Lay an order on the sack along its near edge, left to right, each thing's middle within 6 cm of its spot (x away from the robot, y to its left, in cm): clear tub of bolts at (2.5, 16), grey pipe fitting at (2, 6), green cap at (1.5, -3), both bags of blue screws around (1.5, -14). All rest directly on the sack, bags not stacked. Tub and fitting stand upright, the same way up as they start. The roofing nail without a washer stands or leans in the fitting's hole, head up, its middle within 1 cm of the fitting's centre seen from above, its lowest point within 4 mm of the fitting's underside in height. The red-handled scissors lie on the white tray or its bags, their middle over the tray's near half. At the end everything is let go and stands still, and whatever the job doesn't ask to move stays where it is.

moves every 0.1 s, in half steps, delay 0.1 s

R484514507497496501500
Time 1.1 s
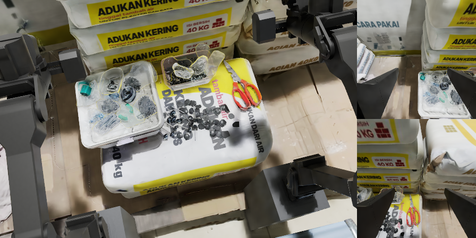C569 R559664377479561576597502525086 L430666344480563575597501526086

R443556522490484504500
R387612531480468507500
R342662521472454510500
R316698489466446510500
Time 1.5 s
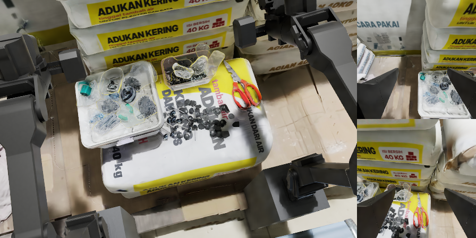C569 R540684381463569563590510542086 L430666344480563575597501526086

R318712444462446508500
R340710406461448505500
R378686387464454504500
R418642395472464504500
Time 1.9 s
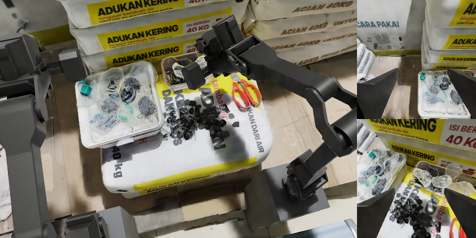C569 R508725365443578526569528566086 L430666344480563575597501525086

R456586428484478502500
R483532469494492500500
R496506494
hold
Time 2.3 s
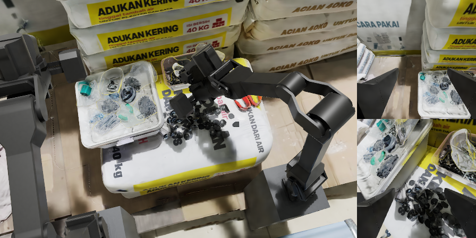C569 R502736355441580515563534570086 L430666344480563575597501525086

hold
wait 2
R498522504
R499568502
R503580499
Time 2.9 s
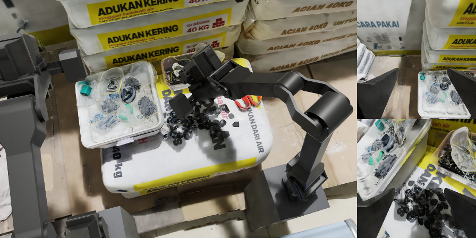C569 R502742356441579515563534570086 L430666344480563575597501525086

R503546497
R500510500
hold
hold
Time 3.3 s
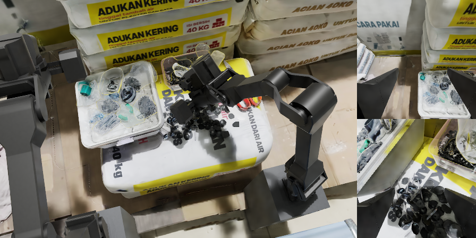C569 R502747355441580515563534570086 L430666344480563575597501525086

hold
R497502501500498500481
R494506500499496497481
R493506501499496497492
R492504503501496498509
R496504500
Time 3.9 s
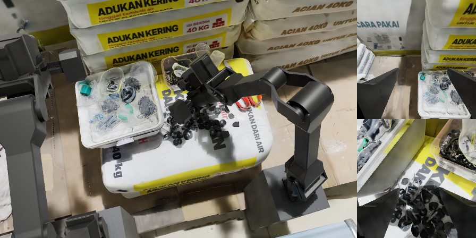C569 R501748356442580513562533571066 L430666344480563575597501525086

R496504500501498498482
R496506500499498497482
R494506504499498497492
R492506503501496498509
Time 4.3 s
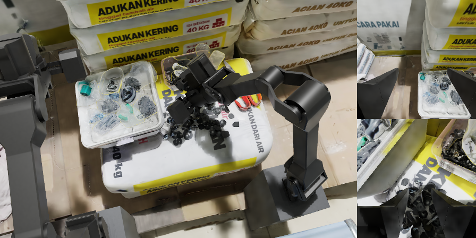C569 R500749356443581512562532572051 L430666344480563575597501525086

R492506503502496496479
R493506501502496496483
R495506502499496497493
R494506504501498498508
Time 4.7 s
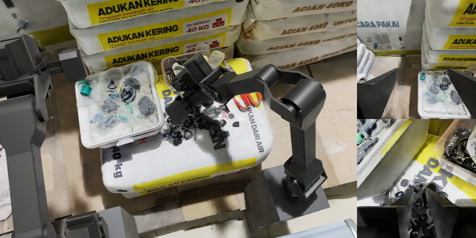C569 R499751356444582511560531574032 L430666344480563575597501525086

R495502502
R497504501
R496506500
R495508502
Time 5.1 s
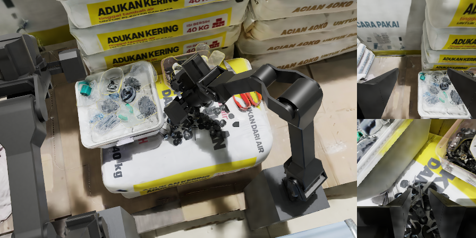C569 R498752357445583511560530574029 L430666344480563575597501525086

R493508501
R493508501
R495506502
R494506504
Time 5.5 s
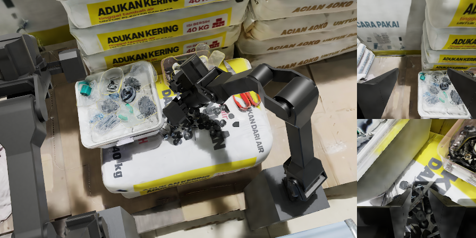C569 R497753357445583511560530574029 L430666344480563575597501525086

R494508504498498499500
R496508500
R496506500
R500500500
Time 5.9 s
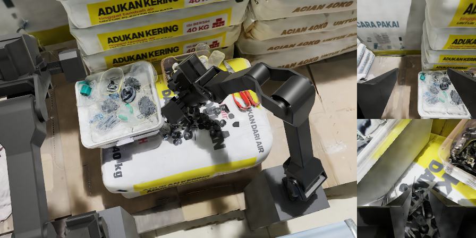C569 R496754358444582510559531574029 L430666344480563575597501525086

R500500500
hold
hold
hold
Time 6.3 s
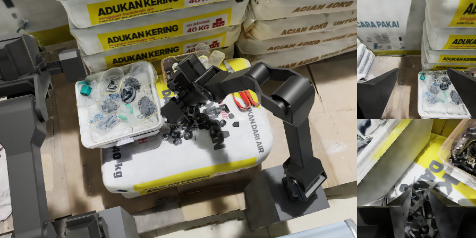C569 R496754357445583510559531574029 L430666344480563575597501525086

R507496499502494490492
R513488495501488481492
R514488493502486479490
R515496491501488483500
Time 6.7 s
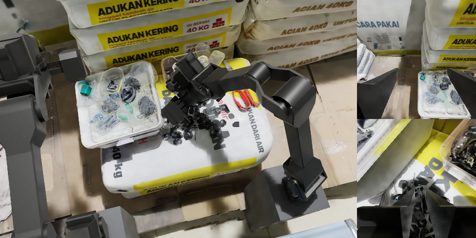C569 R498753356453588507558525578017 L430666344480563575597501525086

R511498494502490486500
R511498494501492487500
R508498497502494490500
R506498496501494492495
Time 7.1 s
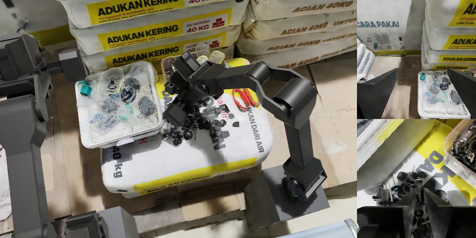C569 R500753355461592505555519581014 L430666344480563575597501525086

R506498496501494492495
R507500494500494489500
R509500495500494489500
R507500494502492490500
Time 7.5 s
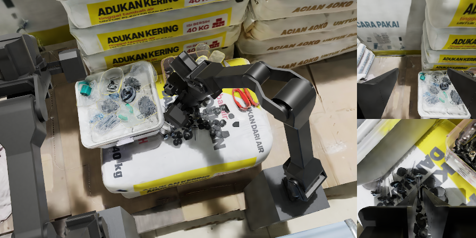C569 R502752354467594504552515584008 L430666344480563575597501525086

R507500494501492492500
R506502496500494494500
R505502498499496491500
R503502497500494489500
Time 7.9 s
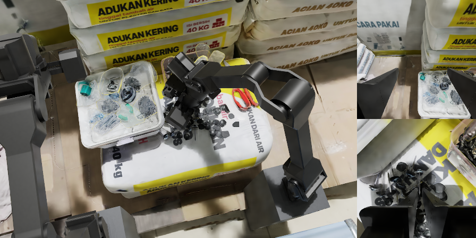C569 R503753353471596503550513586008 L430666344480563575597501525086

R507504494501492487500
R508504497503492488500
R503502499500496494500
hold
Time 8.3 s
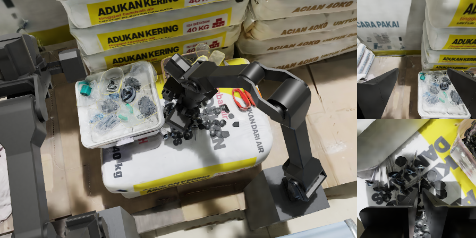C569 R505754353479598502546508588008 L430666344480563575597501525086

hold
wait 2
R498504499
R498508499
R497508501
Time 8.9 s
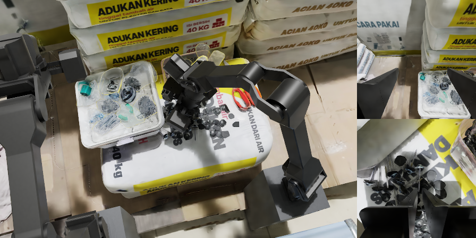C569 R504754353479598502546508588008 L430666344480563575597501525086

R500510500
R500508500
R496508500
R497508501
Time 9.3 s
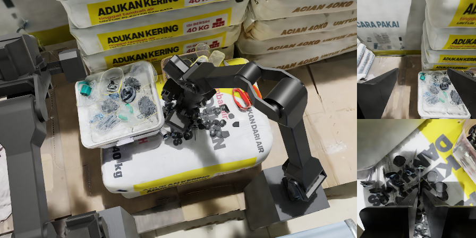C569 R504756353479598502546508588008 L430666344480563575597501525086

R497504501
R500500500
R500500500
R501500498
hold
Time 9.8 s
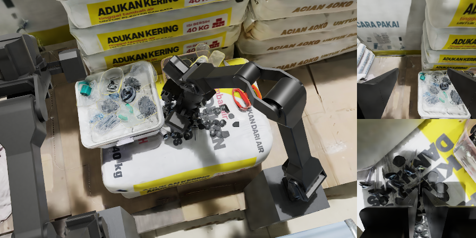C569 R504756353479598502546508588008 L430666344480563575597501525086

hold
hold
R501500498498500499495
R500500500500500500495
hold
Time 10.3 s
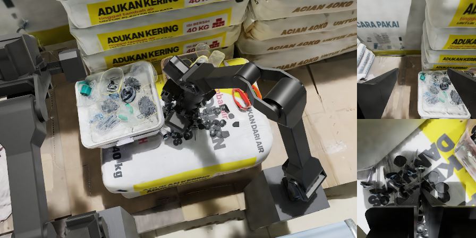C569 R504756352479598501546509588000 L430666344480563575597501525086

hold
hold
hold
R511470505
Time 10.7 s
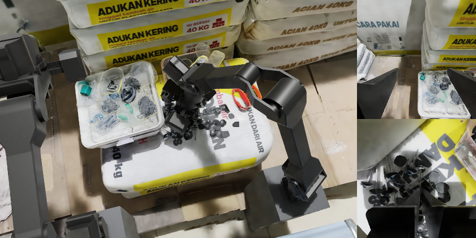C569 R504756352478598502546509588000 L430666344480563575597501525086

R521440511500498500500
R542426487504484500500
R557428456511470500500
R559438442511466500500
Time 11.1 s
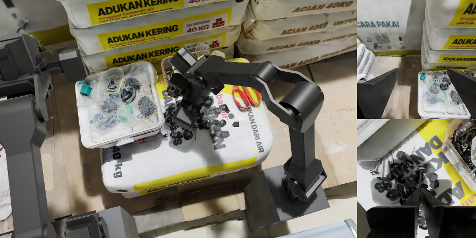C569 R511744349478598502537506593000 L430666344480563575597501525086

R554444447509470499500
R529466471504482500500
R510486491502494501500
hold
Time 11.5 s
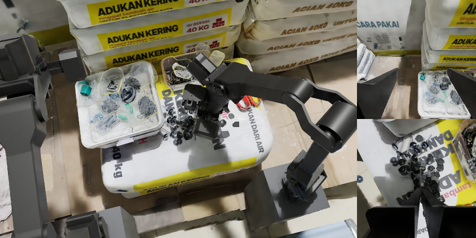C569 R518737343478598503524503597000 L430666344480563575597501525086

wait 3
R501502498502496501500
R510510491504486502500
R523524477508472501500
R535534469511460500500
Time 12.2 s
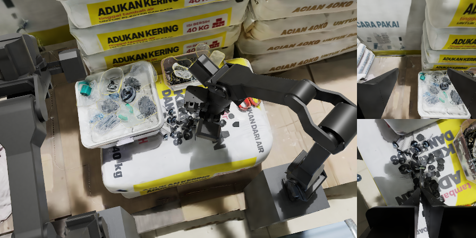C569 R520738341477597504516500599000 L430666344480563575597501525086

R542540461513454499500
R546540456515452500500
R546540456515452500500
R541536459513456501500
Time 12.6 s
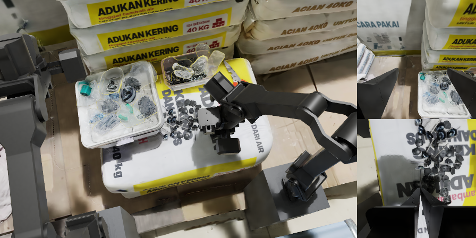C569 R528746332475597505483490598000 L430666344480563575597501525086

R533526468511464500500
R521516481506478500500
R508506490503492499500
hold
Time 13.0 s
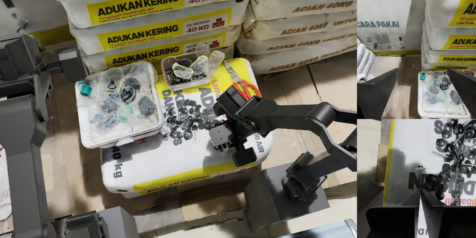C569 R532749328473596505466486593000 L430666344480563575597501525086

hold
hold
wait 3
R502514501
R502526501
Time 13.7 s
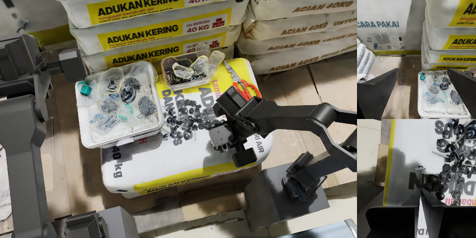C569 R532750328473596505466485593000 L430666344480563575597501525086

R501522498
R501516498
R500514500
R501510498500500500512
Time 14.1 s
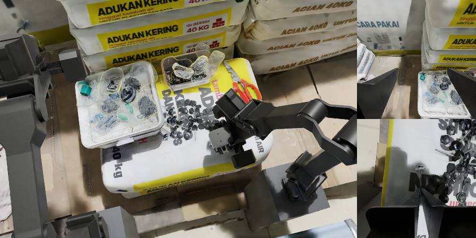C569 R532754328473596506467485593000 L430666344480563575597501525086

R501504498500500500512
R502502501500500500508
hold
hold
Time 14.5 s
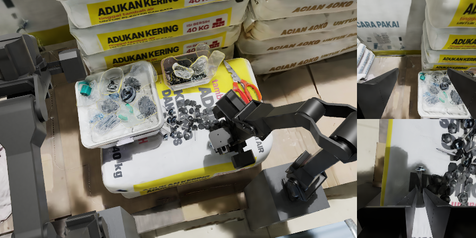C569 R532754328473596506467485593011 L430666344480563575597501525086

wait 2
R506466502499504502500
R512434507499508502500
R519412527502520505500
R525408545506532507500
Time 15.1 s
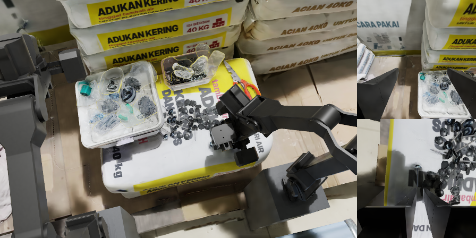C569 R534744330472596507472484595011 L430666344480563575597501525086

R527404555505540509508
R527406555505540509508
R527406555505538509506
R528406553505538509500
